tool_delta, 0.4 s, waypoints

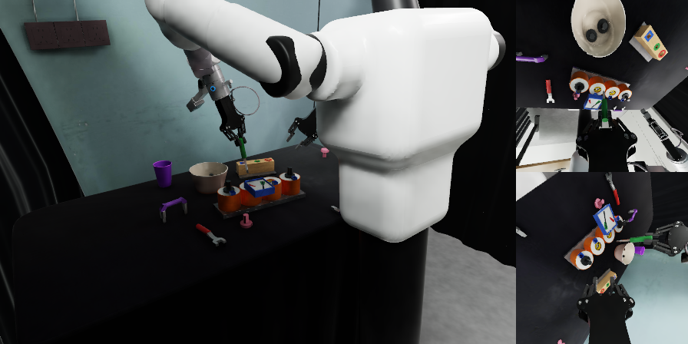R 112 348 1079, -62 78 2, -78 -62 9, 32. L -57 320 1005, 36 93 -6, 58 -18 79, 15. Camera 525, 0 39 92, 100 1 0

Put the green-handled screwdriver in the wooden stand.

R517521515491504534499 L522496500490494512485
